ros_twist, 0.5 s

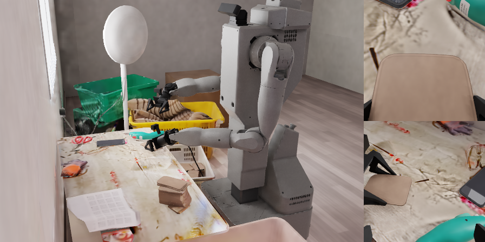R 409 -432 181, 70 58 -42, 64 -77 1, 89. L 482 -259 31, 43 -74 -51, -87 -49 -2, 82. Camera 1016 1697 919, -33 -88 -34, -94 35 0

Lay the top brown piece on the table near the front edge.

right_twist: {linear: {x: 0.000, y: 0.000, z: 0.000}, angular: {x: 0.00, y: 0.00, z: 0.00}}
right_gripper: {position: 0.089}
left_twist: {linear: {x: 0.000, y: -0.016, z: -0.025}, angular: {x: 0.00, y: -0.01, z: -0.01}}
left_gripper: {position: 0.072}
